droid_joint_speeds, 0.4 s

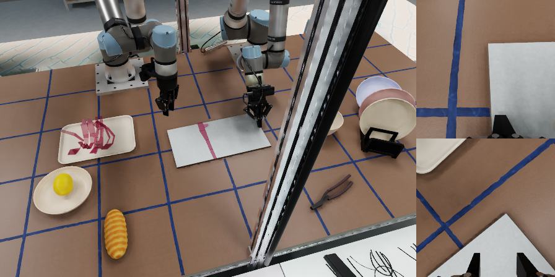R joints 100 -85 117 -127 -96 138, 468 -184 139, 10 -8 -99, -77 62 -13, 36. L joints -98 -117 -135 18 94 -7, 530 189 24, 57 0 -82, 0 -100 1, 0. Camera 1324 -241 918, -65 16 -75, 25 97 0

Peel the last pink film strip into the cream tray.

[0.31, 0.50, -0.26, -0.04, 0.01, 1.88, 0.60, 0.00, 0.00, -0.01, 0.00, 0.00, 0.00, 1.00]
